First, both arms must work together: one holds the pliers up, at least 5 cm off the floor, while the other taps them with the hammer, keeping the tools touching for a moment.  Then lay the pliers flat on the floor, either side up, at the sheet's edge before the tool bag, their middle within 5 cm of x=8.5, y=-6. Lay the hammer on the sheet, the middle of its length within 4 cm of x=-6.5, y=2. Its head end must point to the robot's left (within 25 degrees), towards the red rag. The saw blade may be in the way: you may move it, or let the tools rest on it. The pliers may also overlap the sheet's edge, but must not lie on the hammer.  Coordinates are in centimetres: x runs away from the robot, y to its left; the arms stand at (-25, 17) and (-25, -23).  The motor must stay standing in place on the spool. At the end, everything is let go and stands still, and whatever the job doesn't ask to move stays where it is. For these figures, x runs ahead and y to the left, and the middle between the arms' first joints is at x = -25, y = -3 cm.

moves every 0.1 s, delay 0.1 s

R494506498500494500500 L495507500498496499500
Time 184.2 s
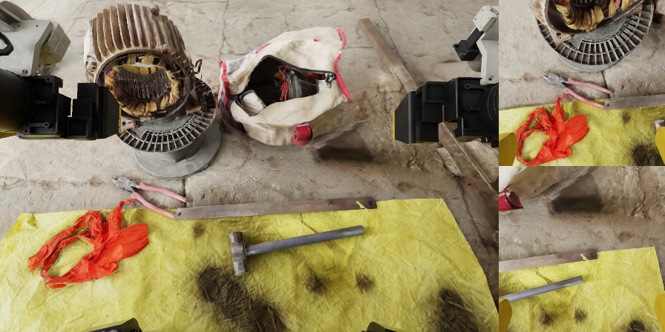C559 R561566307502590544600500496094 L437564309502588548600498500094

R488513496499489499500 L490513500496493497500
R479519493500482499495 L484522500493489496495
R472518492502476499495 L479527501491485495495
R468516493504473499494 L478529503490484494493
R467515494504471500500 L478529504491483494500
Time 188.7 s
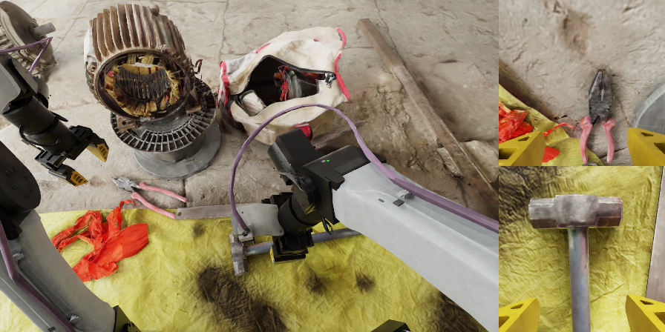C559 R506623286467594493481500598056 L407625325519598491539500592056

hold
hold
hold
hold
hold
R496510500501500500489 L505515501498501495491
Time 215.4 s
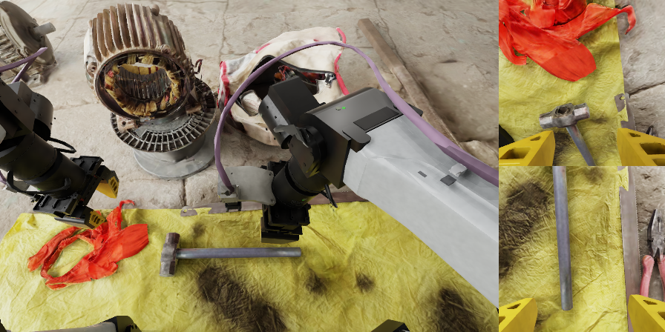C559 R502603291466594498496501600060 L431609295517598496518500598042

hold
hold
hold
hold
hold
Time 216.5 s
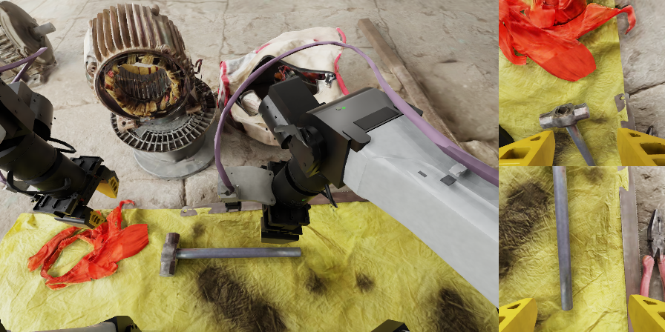C559 R502603291466594498496501600060 L431609295517598496518500598042

done
